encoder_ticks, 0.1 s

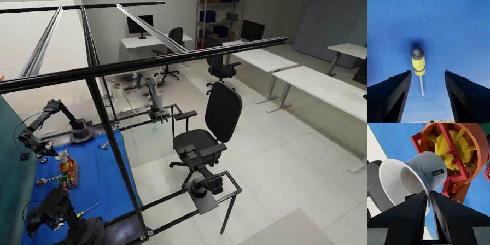R joints -27 16 -15 36 90 4, 92 -29 263, -54 24 -80, 67 -45 -59, 2. L joints 57 -12 57 -29 54 -27, 95 301 65, -41 -23 -88, 24 -96 14, 32. Camera -346 1033 1182, -32 -70 -63, -91 42 0
1738,2228,1881,2455,3071,2092,2,2693,1917,2702,1719,2665,1740,32

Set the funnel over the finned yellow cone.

1737,2234,1881,2463,3063,2086,0,2703,1916,2716,1720,2680,1727,33
